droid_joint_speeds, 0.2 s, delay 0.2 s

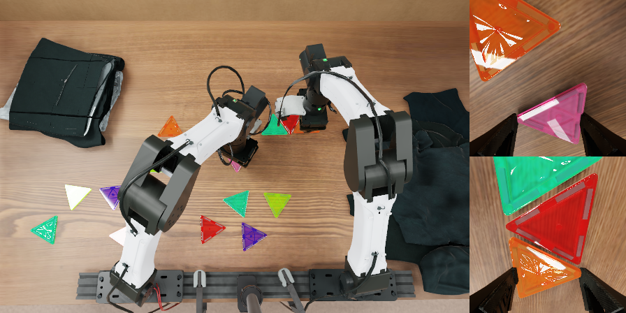R joints 10 131 100 -59 -1 -81, 428 -177 18, -1 0 -100, 100 1 -1, 62. L joints -35 125 88 -55 0 -4, 330 26 16, -1 1 -100, -51 -86 0, 62. Camera 26 28 899, 32 0 -95, -1 -100 0

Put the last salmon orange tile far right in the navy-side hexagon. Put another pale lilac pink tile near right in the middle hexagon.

[0.00, -0.02, -0.03, 0.00, 0.00, -0.03, 0.39, 0.01, 0.01, 0.00, 0.00, 0.00, 0.02, 0.39]
